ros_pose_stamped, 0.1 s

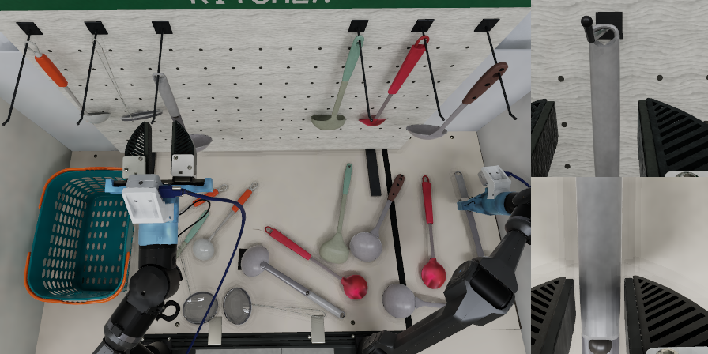R 389 -609 43, 27 1 -96, 8 -100 1, 24. L 407 162 508, 99 0 17, 0 -100 -1, 38. Camera 148 4 1021, 32 -2 -95, -2 -100 1
right_pose: {position: {x: 0.3888, y: -0.6094, z: 0.0433}, orientation: {x: 0.990, y: 0.039, z: 0.139, w: 0.001}}
right_gripper: {position: 0.0238}
left_pose: {position: {x: 0.4074, y: 0.1621, z: 0.5085}, orientation: {x: -0.644, y: 0.005, z: -0.765, w: 0.004}}
left_gripper: {position: 0.0380}

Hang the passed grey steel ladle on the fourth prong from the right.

right_pose: {position: {x: 0.3933, y: -0.6107, z: 0.0741}, orientation: {x: 0.986, y: 0.037, z: 0.161, w: 0.017}}
right_gripper: {position: 0.0000}
left_pose: {position: {x: 0.4075, y: 0.1621, z: 0.5085}, orientation: {x: -0.644, y: 0.005, z: -0.765, w: 0.004}}
left_gripper: {position: 0.0393}
